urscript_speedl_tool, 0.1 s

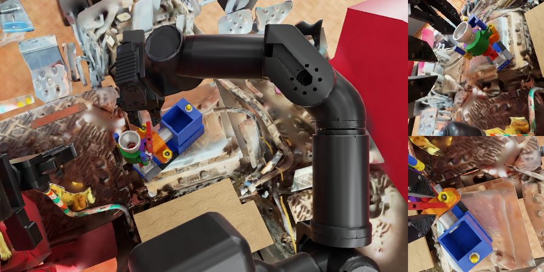R -142 865 462, 0 100 5, 100 0 8, 26. L -300 789 347, 27 71 65, -93 37 -1, 21. Camera 1167, 0 90 44, 100 0 0

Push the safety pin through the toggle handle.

speedl(in_tool([0.029, 0.059, -0.051, 0.03, 0.60, 0.28]), a=5) # right
rq_move(191) # right
speedl(in_tool([0.000, 0.000, 0.000, 0.00, 0.00, 0.00]), a=5) # left
rq_move(202) # left
